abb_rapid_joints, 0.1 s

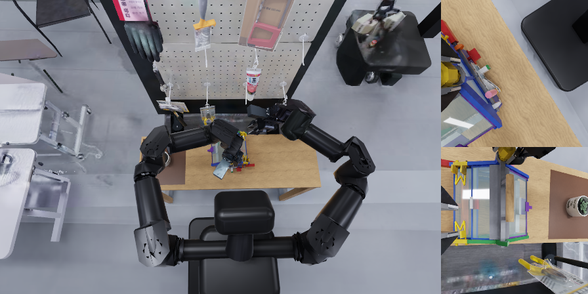R joints -75 -45 78 -97 -30 42 60, 496 -112 312, -1 50 -87, 100 3 0, 25. L joints -84 17 -101 -86 -21 -49 -70, 359 -12 245, -4 0 -100, 53 85 -2, 26. Camera 63 48 1354, 32 -1 -95, -3 -100 0
T_ROB_R: MoveAbsJ [-75.0,-45.0,77.7,-97.0,-29.6,41.5,60.3], vmax, fine, tool0;
T_ROB_R: g_MoveTo 24.8;
T_ROB_L: MoveAbsJ [-83.7,16.8,-100.8,-86.1,-21.1,-48.8,-70.5], vmax, fine, tool0;
T_ROB_L: g_MoveTo 26.0;

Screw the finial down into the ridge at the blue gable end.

T_ROB_R: g_MoveTo 25.6;
T_ROB_L: MoveAbsJ [-84.5,14.1,-101.0,-81.7,-25.4,-58.7,-66.2], vmax, fine, tool0;
T_ROB_L: g_MoveTo 19.7;
